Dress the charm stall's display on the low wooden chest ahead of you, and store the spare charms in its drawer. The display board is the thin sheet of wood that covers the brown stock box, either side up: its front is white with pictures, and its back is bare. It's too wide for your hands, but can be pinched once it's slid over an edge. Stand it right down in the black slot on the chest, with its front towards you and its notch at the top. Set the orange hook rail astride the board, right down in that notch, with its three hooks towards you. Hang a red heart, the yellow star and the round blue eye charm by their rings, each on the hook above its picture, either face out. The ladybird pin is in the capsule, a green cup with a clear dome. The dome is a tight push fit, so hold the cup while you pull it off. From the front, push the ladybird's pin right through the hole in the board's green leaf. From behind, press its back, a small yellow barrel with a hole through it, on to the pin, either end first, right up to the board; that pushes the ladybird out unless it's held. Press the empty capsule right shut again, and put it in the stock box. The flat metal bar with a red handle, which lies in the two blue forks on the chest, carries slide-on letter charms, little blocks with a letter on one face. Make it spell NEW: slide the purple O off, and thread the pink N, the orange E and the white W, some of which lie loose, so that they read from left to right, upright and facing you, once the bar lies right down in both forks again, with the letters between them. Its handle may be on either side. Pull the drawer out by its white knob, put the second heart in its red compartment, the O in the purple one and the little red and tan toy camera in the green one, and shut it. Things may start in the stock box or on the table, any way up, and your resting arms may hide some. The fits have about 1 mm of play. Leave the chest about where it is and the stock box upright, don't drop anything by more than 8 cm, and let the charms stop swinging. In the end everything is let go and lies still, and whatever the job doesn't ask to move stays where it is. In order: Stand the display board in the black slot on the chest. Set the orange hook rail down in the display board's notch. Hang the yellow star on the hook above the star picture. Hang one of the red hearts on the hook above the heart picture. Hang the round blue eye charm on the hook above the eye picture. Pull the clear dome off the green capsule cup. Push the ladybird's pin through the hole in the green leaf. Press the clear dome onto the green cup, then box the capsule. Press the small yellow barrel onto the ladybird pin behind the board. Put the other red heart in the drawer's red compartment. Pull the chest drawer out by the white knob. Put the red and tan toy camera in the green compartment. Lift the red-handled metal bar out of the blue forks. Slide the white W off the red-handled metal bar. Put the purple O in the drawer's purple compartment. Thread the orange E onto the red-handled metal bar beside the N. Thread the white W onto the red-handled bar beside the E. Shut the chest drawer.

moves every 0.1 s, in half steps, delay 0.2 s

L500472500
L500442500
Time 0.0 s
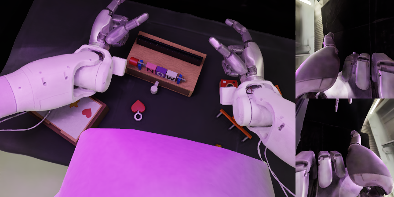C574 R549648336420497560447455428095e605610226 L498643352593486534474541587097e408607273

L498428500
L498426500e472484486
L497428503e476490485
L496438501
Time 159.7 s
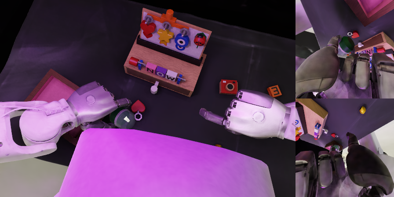C574 R545648282474591532581539455064e617567210 L478669289524597507554480581052e383584253

hold
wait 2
L487498514502500501490e496498493
L447496544512498507490e484492469
L399494574520496514490e471492439
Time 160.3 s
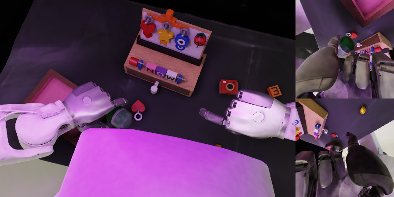C574 R545648282474591532581539455064e617567210 L477669289524597508554480581052e381584250

L363490587523494517490e467500415
L342492578521492520490e470512400
L338504554513490519490e478526400
L366506535510490514490e488542410
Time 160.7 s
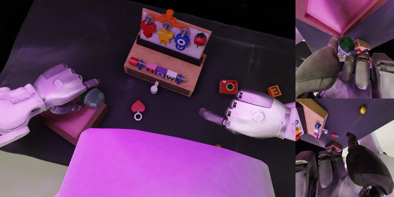C574 R545648282474591532581539455064e617567210 L453667305513596523555474579052e376584237

L403510515506492507490e496542431
L441512502501494504490e500528459
L480504501e501512485
hold
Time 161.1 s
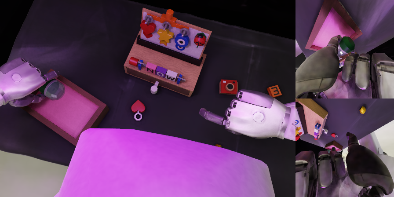C574 R545648282474591532581539455064e617567210 L428669310502596529552474581052e374590221

hold
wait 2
L500506500
L500512500
L500512502
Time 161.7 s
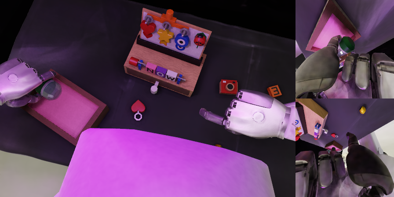C574 R545648282474591532581539455064e617567210 L426670310502596528552475582052e374591220

L500510500e499482521
L502508500e499482521
L501510498
L500506500
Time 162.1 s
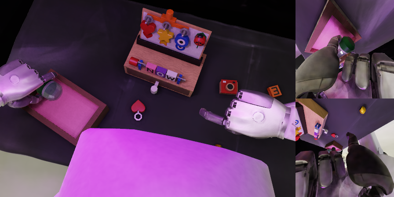C574 R545648282474591532581539455064e617567210 L426672310502596529552475582052e374589222

L500506500
L500506502
L500506502
L502506500
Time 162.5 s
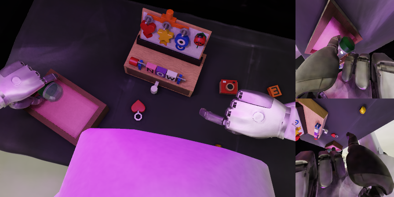C574 R545648282474591532581539455064e617567210 L426674310502596529552475582052e374588224

L502506500
L500506500e502488516
L500506500e502488516
L501508498
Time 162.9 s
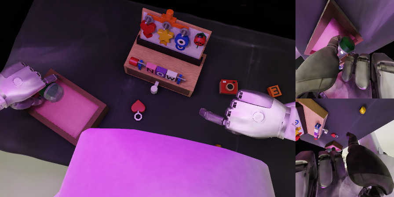C574 R545648282474591532581539455064e617567210 L426675310502596529552474582052e374587226

L500506502
L500506502
L500506500
L500504500
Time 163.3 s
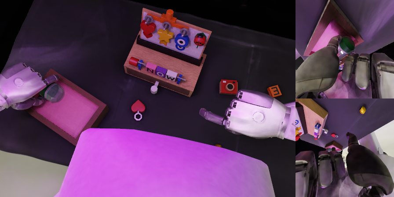C574 R545648282474591532581539455064e617567210 L426677310502596529552475582052e374586229

hold
hold
hold
hold
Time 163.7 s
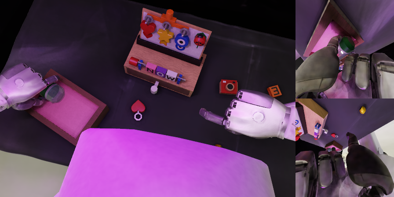C574 R545648282474591532581539455064e617567210 L426677310502596529552475582052e374585229

L500500500500500500517
L500500500500500500517
L500500500500500500516
hold
hold
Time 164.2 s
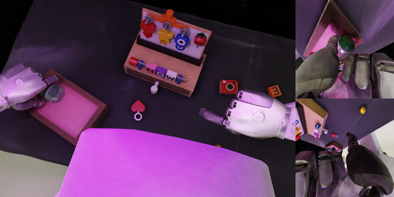C574 R545648282474591532581539455064e617567210 L426677310502596529552475582063e374585229

hold
hold
L500468490
L499434480
L497456486
